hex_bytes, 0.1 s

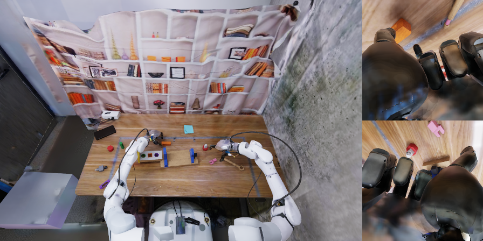R 265 1102 585, -30 94 -18, 52 0 -85, 91, tips 31 -116 241, 30 -226 240, 36 -146 143, 59 -145 137, 72 -151 119. L -136 1238 770, 27 96 0, 1 -1 100, 42, tips -46 148 226, -46 202 224, -21 159 126, 2 160 127, 18 171 111. Camera 1289, 1 78 62, 100 -2 0

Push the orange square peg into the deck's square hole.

8008008008008008000638008008008008008008008008008008008008008008007FB7FD85E800800800885800800800800800800800800800800800800800800800
